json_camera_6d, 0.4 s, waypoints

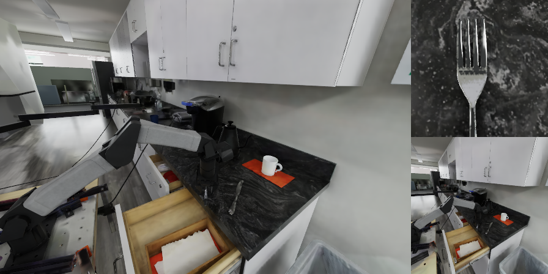R 5 235 648, -1 70 72, 100 5 -4, 39. Camera 664, 3 -93 -36
{"arm": {"position": [0.005, 0.235, 0.648], "rotation": [0.058, -0.715, 0.696, 0.998, 0.045, -0.036], "gripper": 0.039}}

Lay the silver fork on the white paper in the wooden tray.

{"arm": {"position": [0.003, 0.237, 0.647], "rotation": [0.050, -0.708, 0.704, 0.999, 0.046, -0.025], "gripper": 0.037}}
